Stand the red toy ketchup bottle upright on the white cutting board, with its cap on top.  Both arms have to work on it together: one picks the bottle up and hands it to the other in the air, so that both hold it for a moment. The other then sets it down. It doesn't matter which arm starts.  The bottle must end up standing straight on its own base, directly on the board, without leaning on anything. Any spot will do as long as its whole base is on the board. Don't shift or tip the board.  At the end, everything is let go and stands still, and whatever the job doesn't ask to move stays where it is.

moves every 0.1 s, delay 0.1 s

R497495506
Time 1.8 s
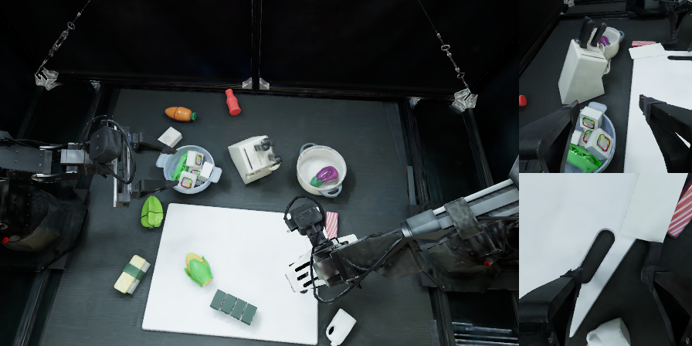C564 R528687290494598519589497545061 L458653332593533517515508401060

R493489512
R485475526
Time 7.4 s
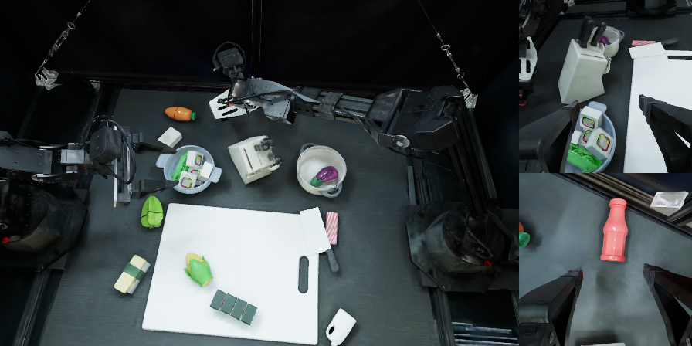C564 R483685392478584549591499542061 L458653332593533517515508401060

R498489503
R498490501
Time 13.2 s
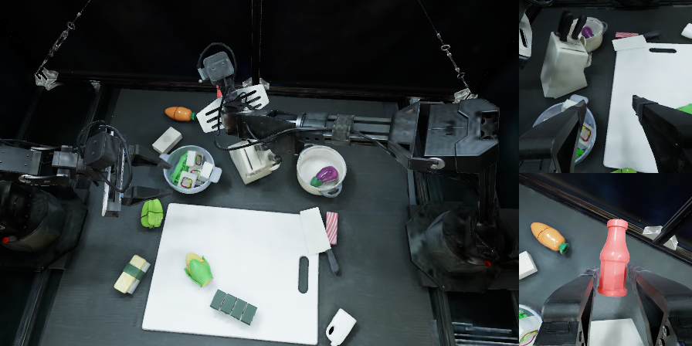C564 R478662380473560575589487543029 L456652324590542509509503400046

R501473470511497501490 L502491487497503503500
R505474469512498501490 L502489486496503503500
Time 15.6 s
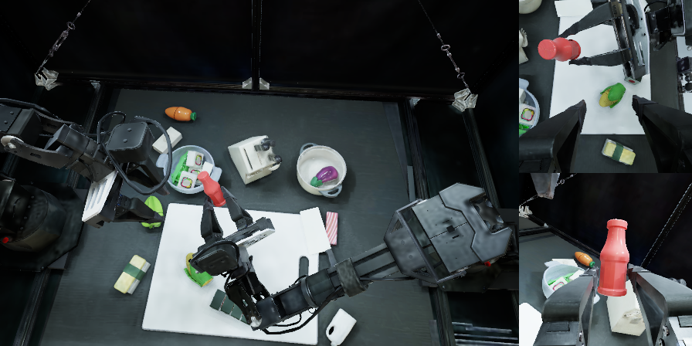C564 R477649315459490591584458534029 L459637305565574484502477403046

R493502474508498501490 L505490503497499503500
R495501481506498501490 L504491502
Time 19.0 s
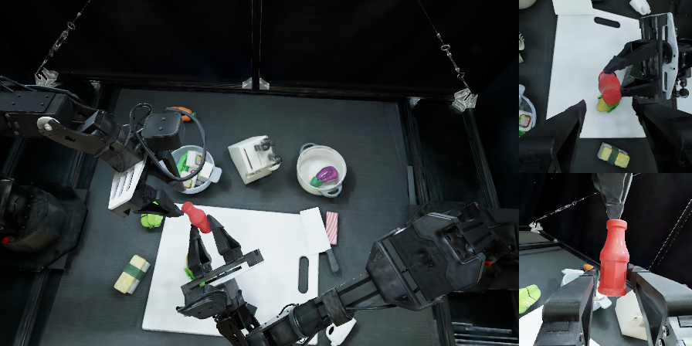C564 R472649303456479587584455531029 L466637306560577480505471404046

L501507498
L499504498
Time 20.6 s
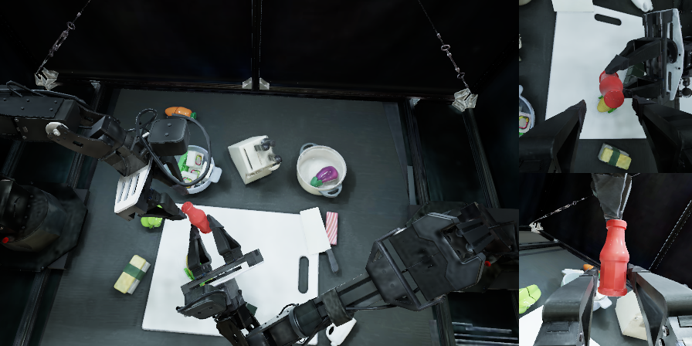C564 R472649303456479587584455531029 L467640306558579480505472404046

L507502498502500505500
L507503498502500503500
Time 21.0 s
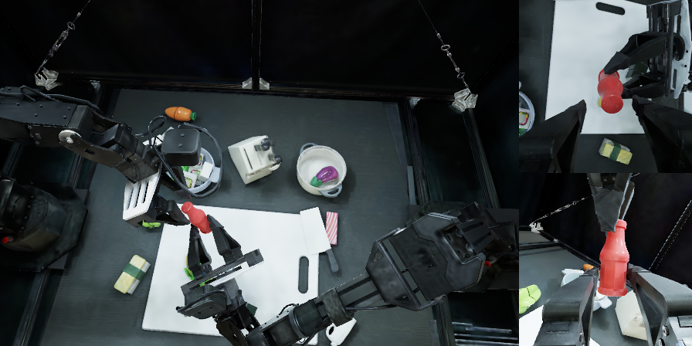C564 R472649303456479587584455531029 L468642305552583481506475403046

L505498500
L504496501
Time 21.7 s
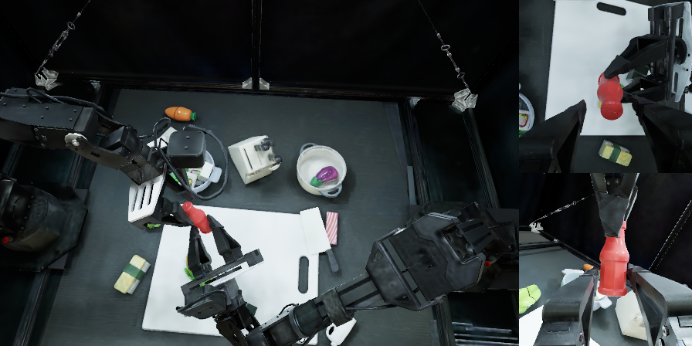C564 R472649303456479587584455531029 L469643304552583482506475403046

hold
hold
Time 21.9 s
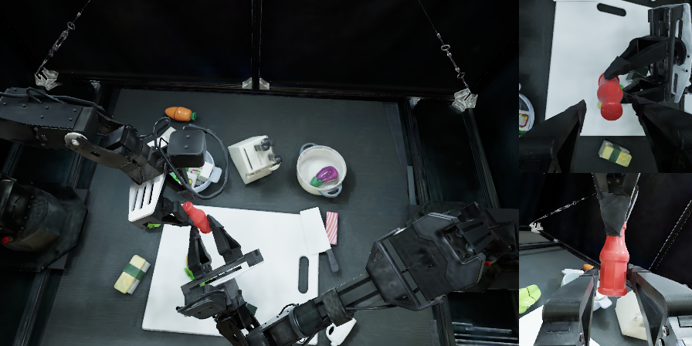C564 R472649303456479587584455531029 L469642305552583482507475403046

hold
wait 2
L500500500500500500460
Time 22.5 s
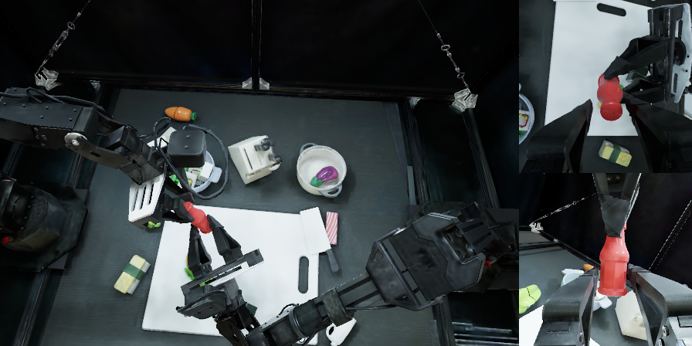C564 R472649303456479587584455531029 L469642304552583482507475403027

L500499501501500500481
L500500501501500500481
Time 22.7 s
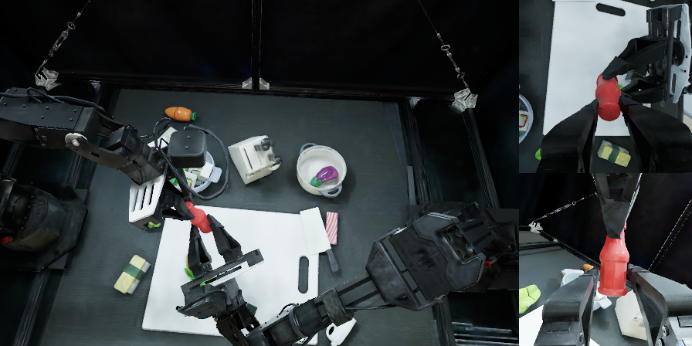C564 R472649303456479587584455531029 L469642304552583482507475404019

L500501501500500501482
hold
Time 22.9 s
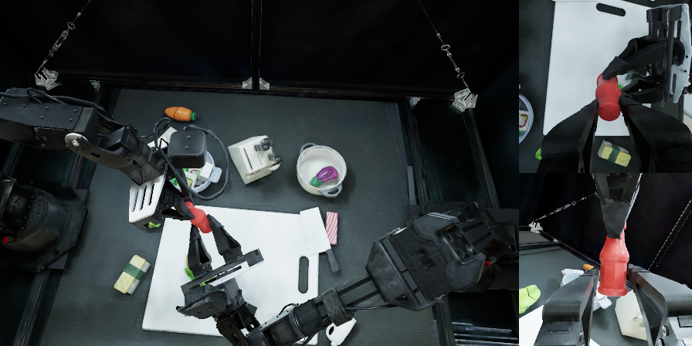C564 R472649303456479587584455531029 L469642304552584482507475403019

hold
hold
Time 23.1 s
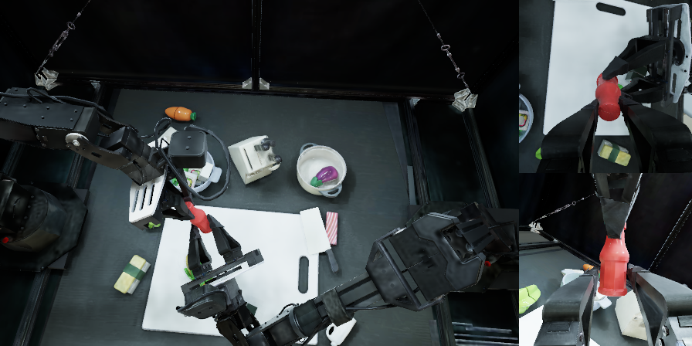C564 R472649303456479587584455531029 L469642304552584482507475403019

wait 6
R499500500500500500522
R499500500500500500522
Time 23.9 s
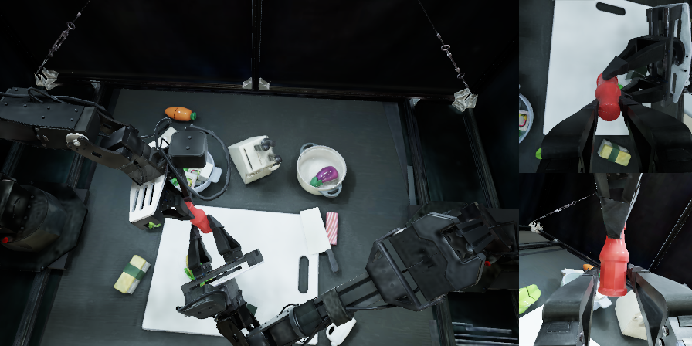C564 R472649303456479587584455531030 L469642304551584482507475403019

R499500500500500500519
hold
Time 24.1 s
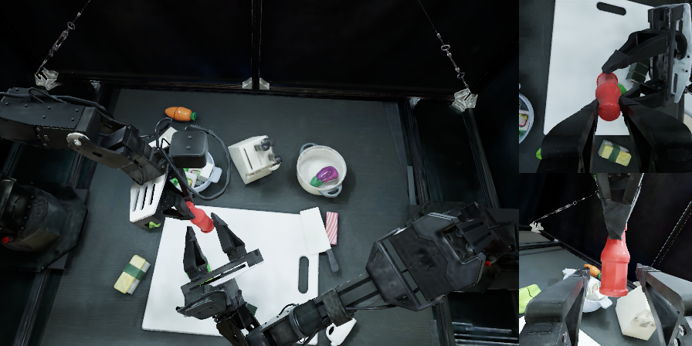C564 R472649303456479587584455532048 L470642304551584482507475403019

hold
hold
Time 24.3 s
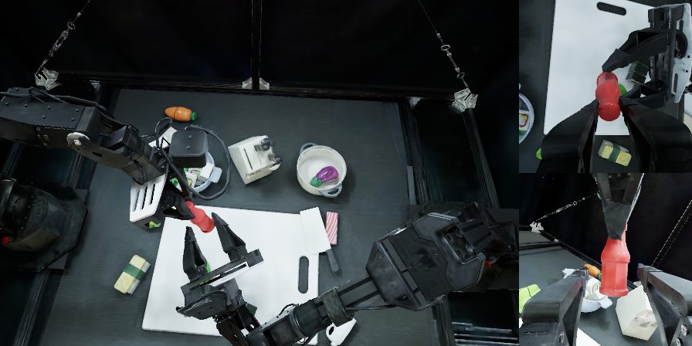C564 R472649303456479587584455532049 L470642304551584482507475403019

hold
R503501495
R507502488
R513502475 L499503501501500502490
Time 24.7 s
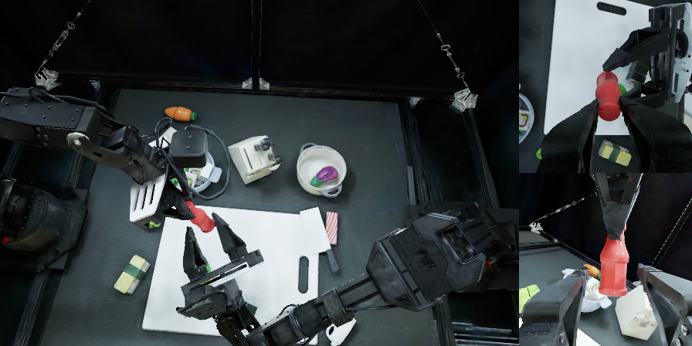C564 R472648302456479587584455531049 L470642304551584482507475403019

R517500467 L499507501502501504490
R516500469 L499508501503501505490
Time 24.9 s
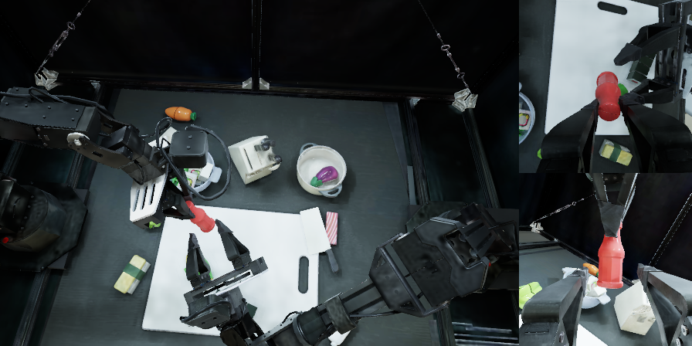C564 R474648298456479587584455531049 L469643305550585482507476403019

R515495471 L498520504505501510490
R515491474 L496532508506502514490
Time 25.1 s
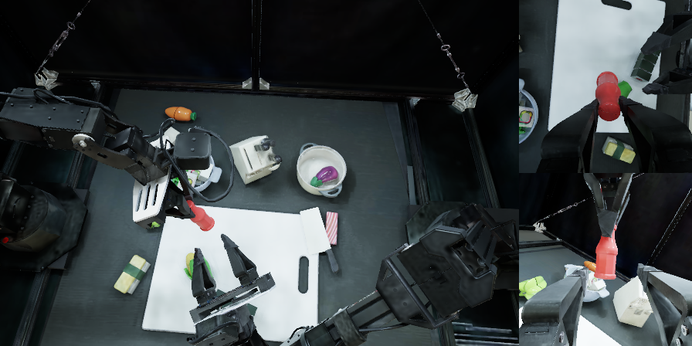C564 R477648292455479587583455532049 L469645306547587484508478403019

R511492483 L496528506505502512490
R507492489 L496528507505502512490
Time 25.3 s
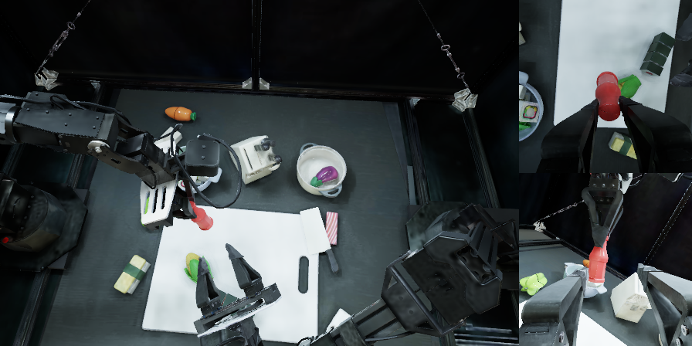C564 R479647287456478587583454531049 L469650307540591487508483402019

R503493497 L495533510506502514490
R502494500 L495530509505502512490
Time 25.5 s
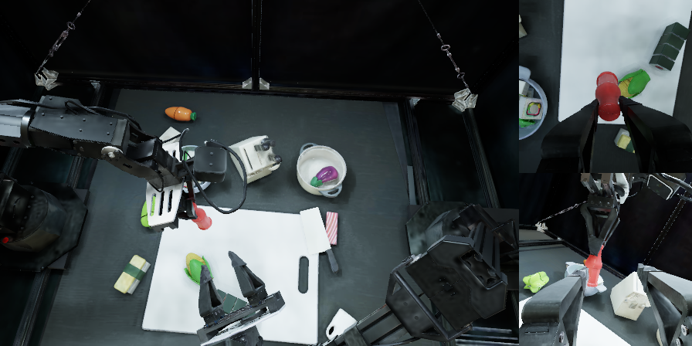C564 R480647285455478587583454532049 L468655309534594490508486401019

R501495501 L495532508506502513490
R501495502 L496534507506502513490
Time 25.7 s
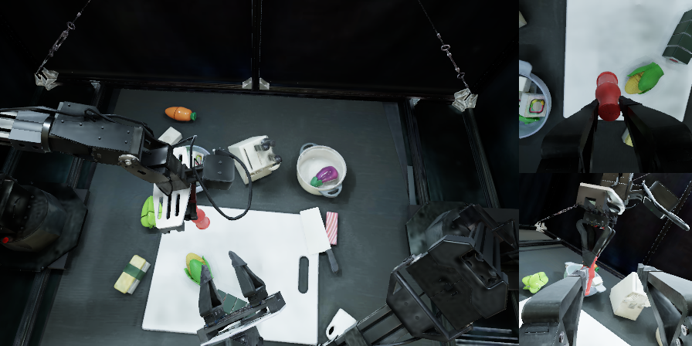C564 R480646285455478587583454531049 L467661311526596493508490401019

R501496501 L496531505506502513490
R501496501 L497528502504502509490
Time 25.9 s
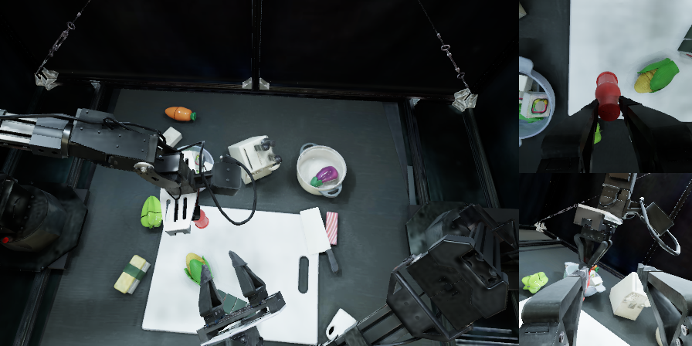C564 R480646285456479587583454531049 L467667312518598496508495400019

R500498501 L498523500503501506490
L498521500502501505490
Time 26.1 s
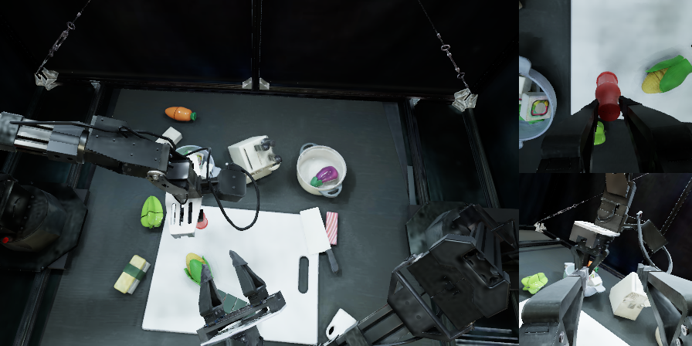C564 R480646285456479587583455531049 L467671313513599498507497400019

L497518499502501504490
L497516499501501503490
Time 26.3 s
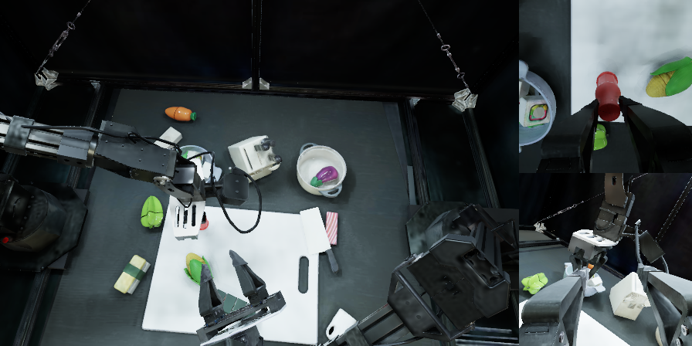C564 R480645285456479587584455531049 L467674313511599500507499400019

L496512499
L495511498
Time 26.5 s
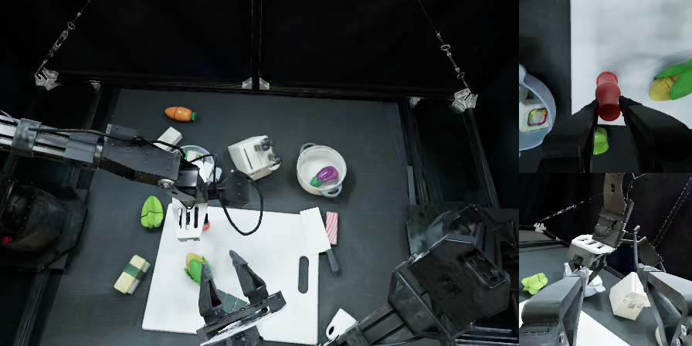C564 R481645285456479587584455531049 L468676314511599500507499400019

L494511498
L494510498
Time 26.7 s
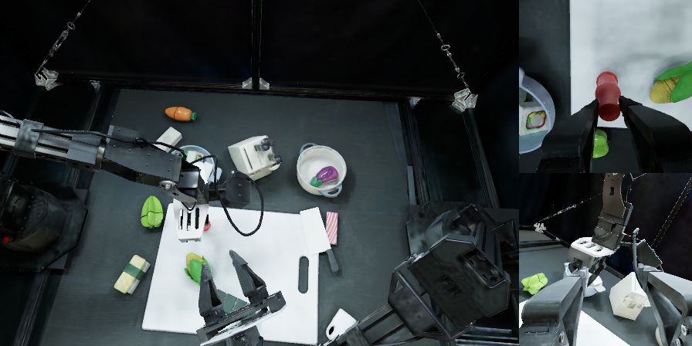C564 R481645285456479587584455531049 L468677314511599500507499400019

L494511498
L494510499
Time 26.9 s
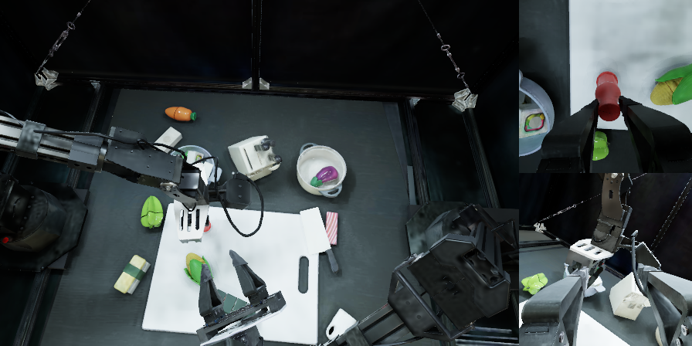C564 R481645285456479587584455531049 L468678314511599500507499400019

L493510498
L493508499
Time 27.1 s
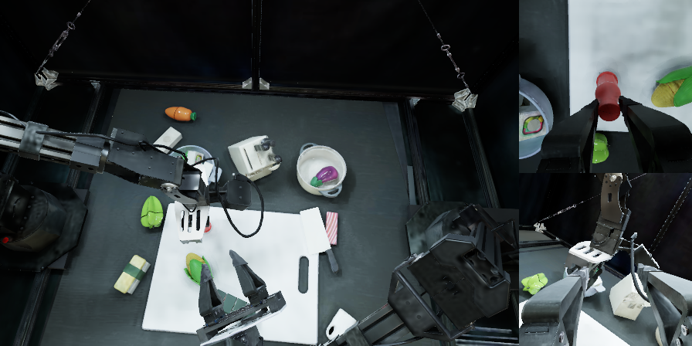C564 R481645285456479587584455531049 L468679314511599500507499400019

L494505498
L494504499
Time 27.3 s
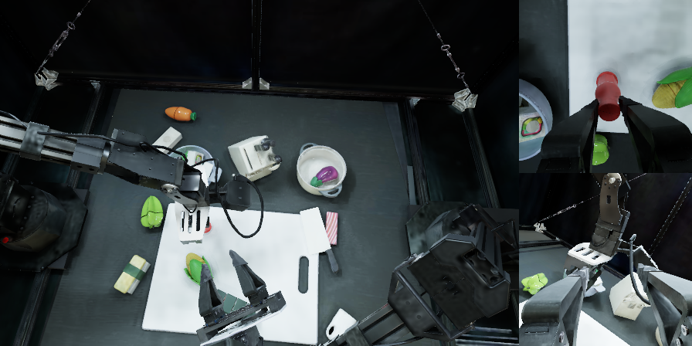C564 R481645285456479587584455531049 L468680314511599500507499400019

L493504498
L493504498
L494504498
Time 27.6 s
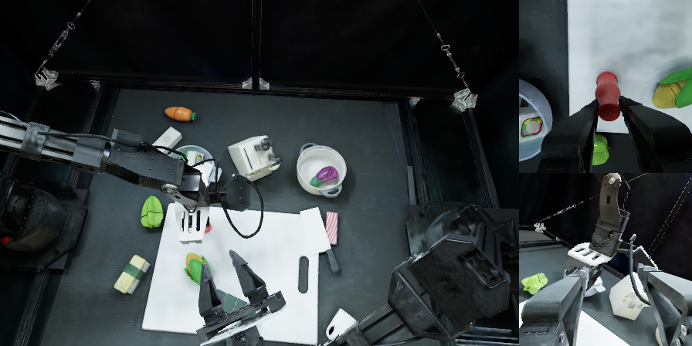C564 R481645285456479587584455531049 L468680314511599500507500400019

L495502498
L497501498
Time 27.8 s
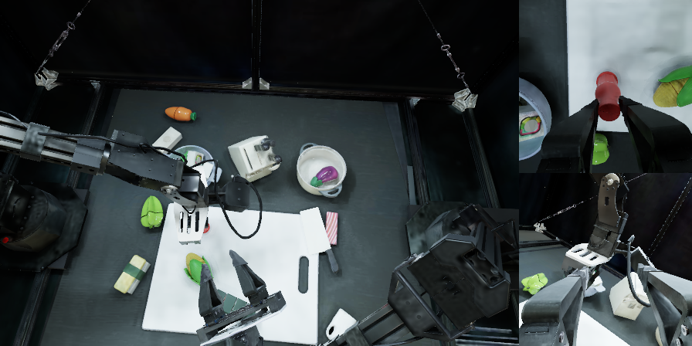C564 R481645285456479587584455531049 L467681313510600500506500400019

L499500500
hold
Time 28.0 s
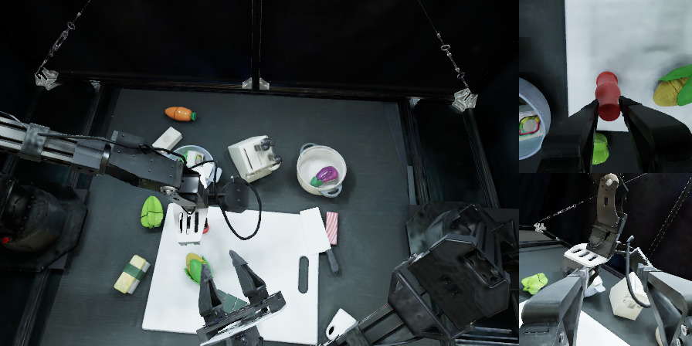C564 R481645285456479587584455531049 L467681313509600500506500400019

hold
L499500500500499501528
L499500499500499501528
L500500500500500500523
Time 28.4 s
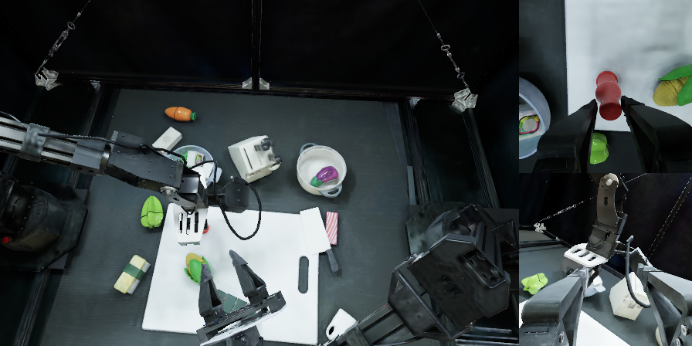C564 R481645285456479587584455531049 L466681313509600500507500400032

L501500500500500500505
hold
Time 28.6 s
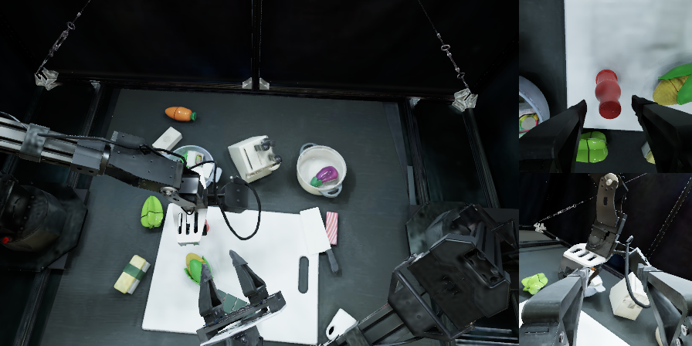C564 R481645285456479587584455531049 L466681313509600500507500400045

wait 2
L501492500
L501485501
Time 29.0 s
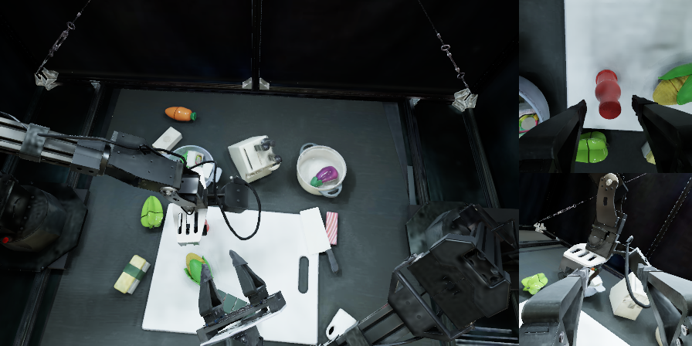C564 R481645285456479587584455531049 L466681313508600500507500400045

L503468501
L505452501500501497500
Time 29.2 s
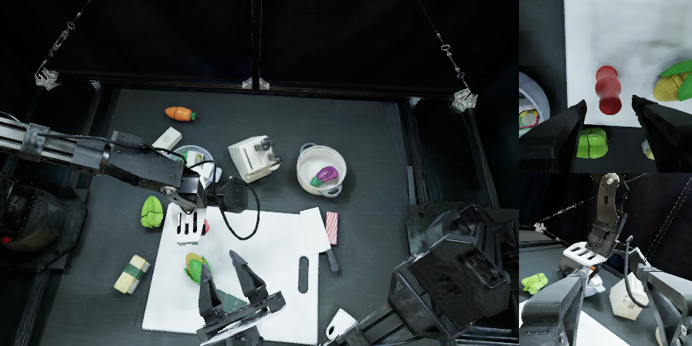C564 R480645285456479587584455531049 L465680313506600501507500400045

L506453501500501496500
L505462500500501497500
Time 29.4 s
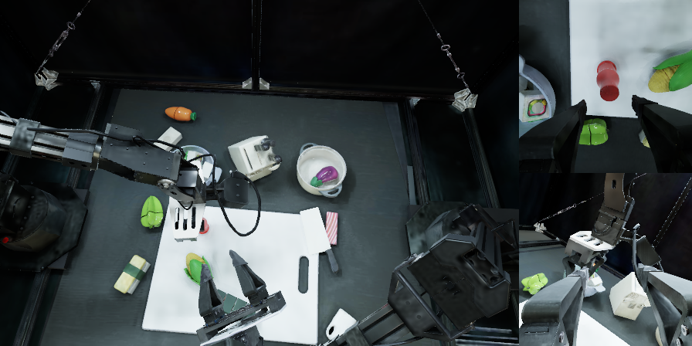C564 R480645285456479587584455531049 L465673313507600501506500400045

L504477501
L504486500
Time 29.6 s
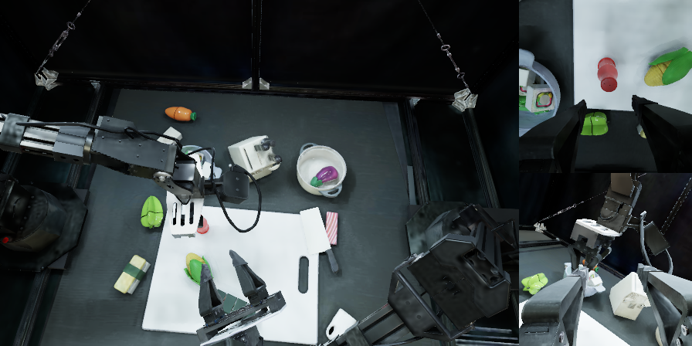C564 R480645285456479587584455531049 L465668313507600501506500400045

L504490501
L504491500500500497500
